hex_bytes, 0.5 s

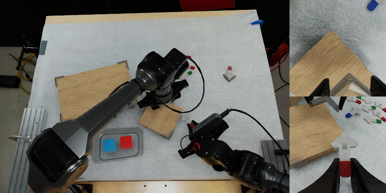R 131 732 182, -29 61 74, 82 -24 52, 12. L 47 732 264, 12 99 4, 90 -13 41, 44. Camera 837, -2 93 36, 100 2 0

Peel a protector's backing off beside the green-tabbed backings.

8057FE802800800800FFF82375482E8EC82D8ECFE9
